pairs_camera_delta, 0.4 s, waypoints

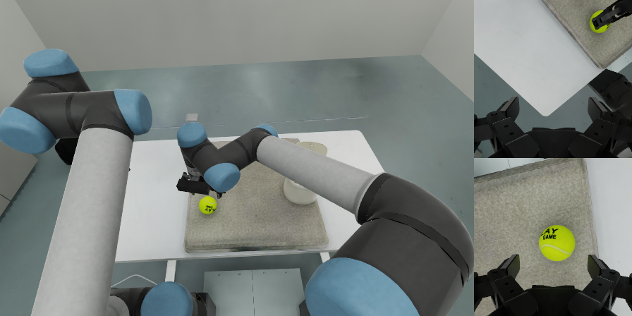R -106 124 820, 3 64 77, -98 -12 14, 85. L -333 11 652, 3 64 77, 76 48 -43, 85. Camera 854, -3 -64 -77

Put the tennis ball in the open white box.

R: position x=-4 y=+34 z=+42 grip=+1 | L: position x=+0 y=+0 z=+0
